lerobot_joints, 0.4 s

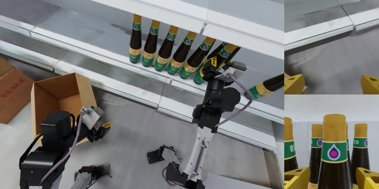R joints -35 69 87 1 -3 1, 305 -433 594, 80 -49 33, -52 -85 0, 54. L joints -15 64 93 -71 31 24, 223 82 393, 49 -65 -58, -80 -60 1, 65. Camera 65 -6 905, 43 -20 -88, -23 -97 11
{"right_j1.pos": -35.1, "right_j2.pos": 69.0, "right_j3.pos": 87.3, "right_j4.pos": 1.2, "right_j5.pos": -3.4, "right_j6.pos": 0.6, "right_grip.pos": 57, "left_j1.pos": -15.4, "left_j2.pos": 64.3, "left_j3.pos": 92.7, "left_j4.pos": -70.8, "left_j5.pos": 30.6, "left_j6.pos": 23.7, "left_grip.pos": 70}

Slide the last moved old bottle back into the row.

{"right_j1.pos": -46.6, "right_j2.pos": 63.5, "right_j3.pos": 85.1, "right_j4.pos": -2.0, "right_j5.pos": -14.3, "right_j6.pos": 4.7, "right_grip.pos": 58, "left_j1.pos": -15.4, "left_j2.pos": 64.3, "left_j3.pos": 92.7, "left_j4.pos": -70.8, "left_j5.pos": 30.6, "left_j6.pos": 23.7, "left_grip.pos": 70}
